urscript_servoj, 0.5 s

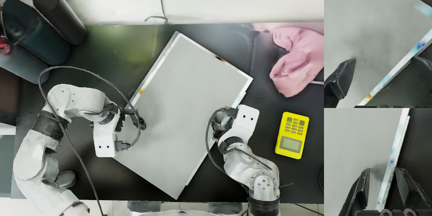R joints -2 -5 0 -36 81 61 -67, 251 -101 27, 63 12 -77, -26 -90 -35, 37. L joints -65 60 -63 21 9 -74 -70, 230 134 47, -19 -28 -94, 0 96 -29, 81. Camera 154 -4 847, 15 6 -99, 1 -100 -6
servoj([-0.0337, -0.0841, 0.0023, -0.6271, 1.4178, 1.0580, -1.1630]) # right
rq_move(141) # right
servoj([-1.1269, 1.0555, -1.0975, 0.3695, 0.1566, -1.2900, -1.2302]) # left
rq_move(3) # left

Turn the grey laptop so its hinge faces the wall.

servoj([-0.1328, -0.1130, 0.0591, -0.5560, 1.3260, 1.0605, -0.9414]) # right
rq_move(144) # right
servoj([-1.0750, 1.1119, -1.1777, 0.3140, 0.0136, -1.2960, -1.2223]) # left
rq_move(1) # left
